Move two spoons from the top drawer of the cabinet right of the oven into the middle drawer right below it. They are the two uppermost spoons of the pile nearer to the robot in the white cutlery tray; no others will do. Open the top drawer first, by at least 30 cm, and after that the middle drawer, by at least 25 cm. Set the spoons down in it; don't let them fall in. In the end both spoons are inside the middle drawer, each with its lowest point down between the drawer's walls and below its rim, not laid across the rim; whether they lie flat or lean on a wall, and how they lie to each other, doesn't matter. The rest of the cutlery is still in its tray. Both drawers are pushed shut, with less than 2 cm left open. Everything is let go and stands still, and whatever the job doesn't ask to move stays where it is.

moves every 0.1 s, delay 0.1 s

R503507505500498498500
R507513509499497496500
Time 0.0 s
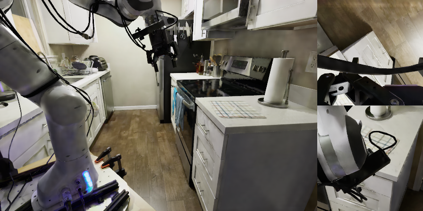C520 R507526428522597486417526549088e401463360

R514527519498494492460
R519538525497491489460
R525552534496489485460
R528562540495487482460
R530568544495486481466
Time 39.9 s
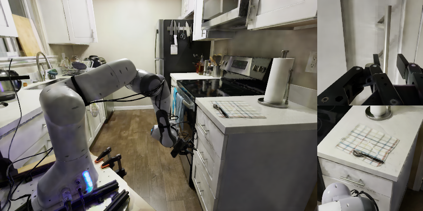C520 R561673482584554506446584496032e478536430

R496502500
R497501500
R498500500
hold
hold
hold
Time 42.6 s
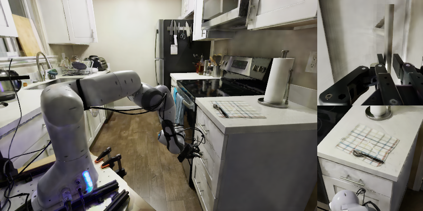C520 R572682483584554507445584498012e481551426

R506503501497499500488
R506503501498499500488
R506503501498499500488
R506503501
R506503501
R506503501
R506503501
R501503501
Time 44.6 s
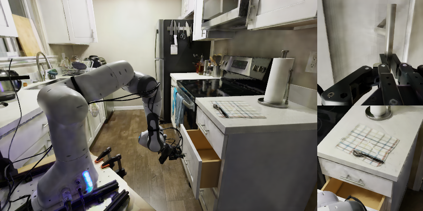C520 R535682480586551506449586496012e471537437

R387503493501500504490
R392503494501500504490
R397503494501500504490
R408503495501500504490
R418503495501500504490
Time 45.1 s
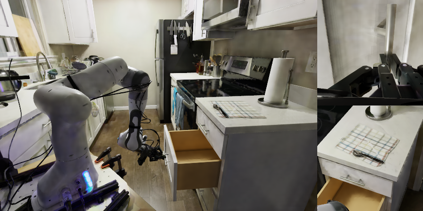C520 R502682477585552506449586495012e461533444

R432503496501501504490
R444503497501501503490
R459503498501501503490
R470503499
R481503499
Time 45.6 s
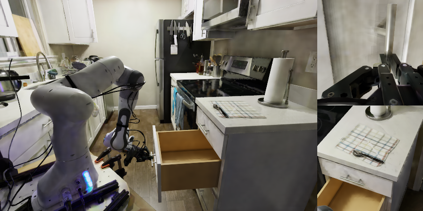C520 R484682476584553507447585495012e454532448

R488503500
R490503500
R490503500
R490503500
R490503500
R491503500
R491503500
R491503500500502502522
R491503500500502502522
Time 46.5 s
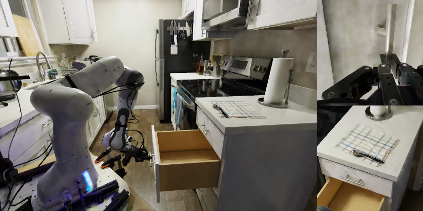C520 R483682476584553507447585495012e454532448

R491503500500502502522
R495501498500502500513
R500499497
R503499497
R503498497
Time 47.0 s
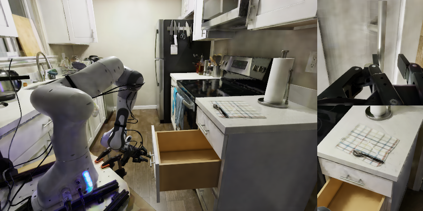C520 R480683476583555507445583496034e453532449

R503498497
R503498497
R503498497
R503498497
R503498498
R495492499
R486486499
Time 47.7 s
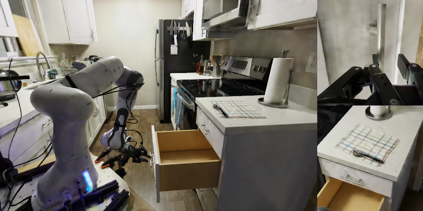C520 R480683475583555506445583496034e453531448

R484466499500500501500
R484446498500499504500
R494420495500499508500
R503402491500499511500
R514392486498500515500
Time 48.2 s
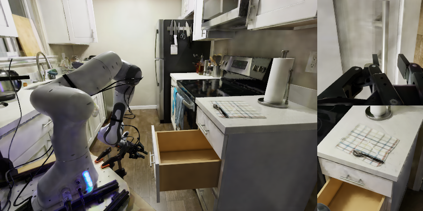C520 R474670477580559506440580499034e452518444

R523387482497499516500
R535390478497498517500
R544395476498498517500
R554405474498498517500
R561414474498498517500
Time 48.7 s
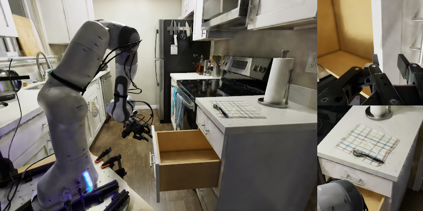C520 R487636476565576503424565501034e453485421

R566421475498497517500
R568427477498497517500
R565434480498497515500
R548451487499496511500
R545455490499495510500
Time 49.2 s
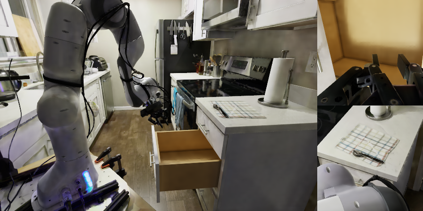C520 R512610470546589501411546503034e448470401

R532468492499495507500
R539464491499496509500
R533469493499496507500
R545459491499496510500
R556451488498496512500
